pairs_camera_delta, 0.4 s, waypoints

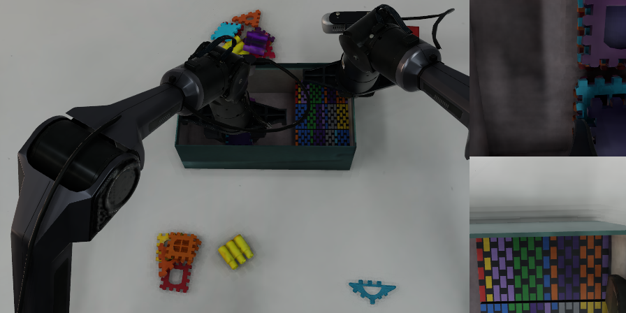R 195 -111 884, 9 17 98, 100 1 -10, 2. L 7 -38 897, 11 33 94, 99 0 -12, 47. Camera 856, -8 -40 -91

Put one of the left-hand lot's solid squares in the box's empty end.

R: position x=+0 y=+0 z=+0 grip=-2 | L: position x=+1 y=+7 z=+13 rotation rx=+0.2 ry=-0.3 rz=+0.2 grip=+10
